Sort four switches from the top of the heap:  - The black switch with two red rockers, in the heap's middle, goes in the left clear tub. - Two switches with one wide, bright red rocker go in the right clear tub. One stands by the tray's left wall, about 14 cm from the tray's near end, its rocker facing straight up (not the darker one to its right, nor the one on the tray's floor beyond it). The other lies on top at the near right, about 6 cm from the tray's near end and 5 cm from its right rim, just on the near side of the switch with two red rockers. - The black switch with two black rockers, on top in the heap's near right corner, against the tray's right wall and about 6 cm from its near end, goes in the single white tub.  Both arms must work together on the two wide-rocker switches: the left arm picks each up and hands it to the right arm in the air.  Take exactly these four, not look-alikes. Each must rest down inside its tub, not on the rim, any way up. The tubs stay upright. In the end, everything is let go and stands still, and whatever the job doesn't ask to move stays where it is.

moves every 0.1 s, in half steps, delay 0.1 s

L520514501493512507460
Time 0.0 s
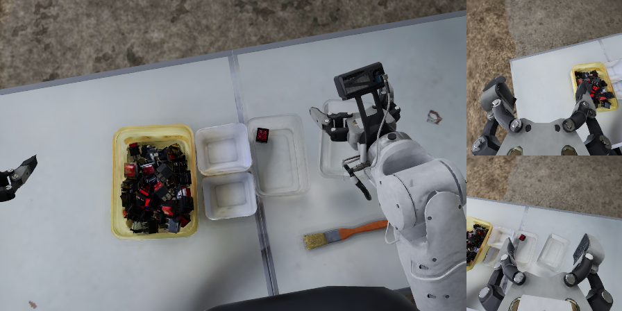C577 R543711325475561575596504529121e586707207 L401709298503558582600503494120e425701180

L538530501486526514460
L546536504484532516460
L546534504484530516460
L548534504484530516463
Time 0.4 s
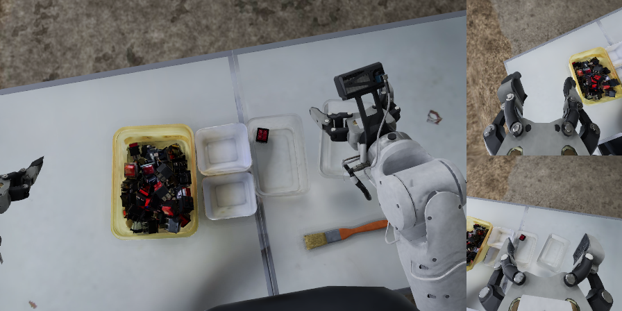C577 R543711325475561575596504529121e586707207 L409715298512567573596512473061e420699181

L548534504484532516478
L546534504484530516493e455478520
L546534504484530516500e451476524
L546536504484532516500
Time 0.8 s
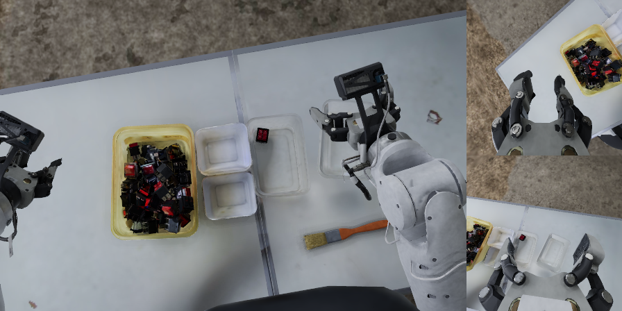C577 R543711325475561575596504529121e586707207 L418723298518577561586518452040e413696186

L546534504484532516500
L548534504484530516500e458472541
L548534504484530516500e454466545
L544534502484532518500
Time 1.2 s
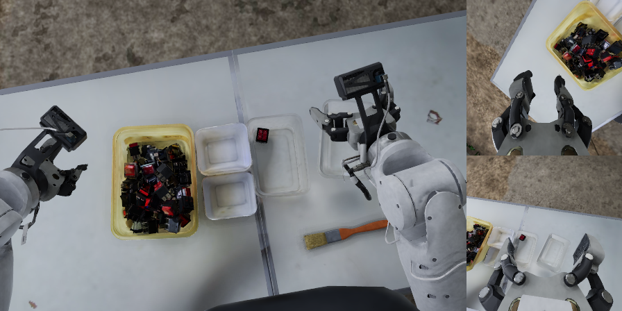C577 R543711325475561575596504529121e586707207 L428730299521586547570520432040e407692194

L544534504484532516500
L546532506484530514500e484474560
L548532504484530516500e482470562
L542532503484532518500
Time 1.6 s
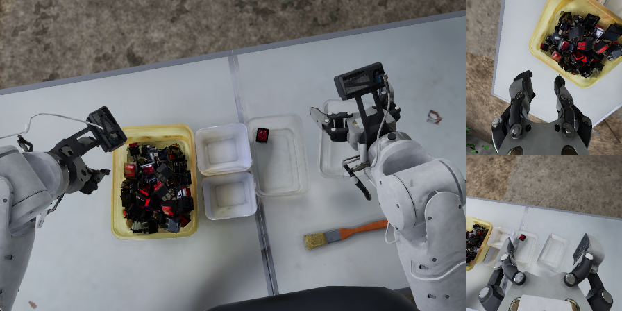C577 R543711325475561575596504529121e586707207 L436736298520592534553518417040e404688203

L546534504484532516500
L542534505484530516500
L534532504484528514500e504470563
L520518505491518509500e486464545
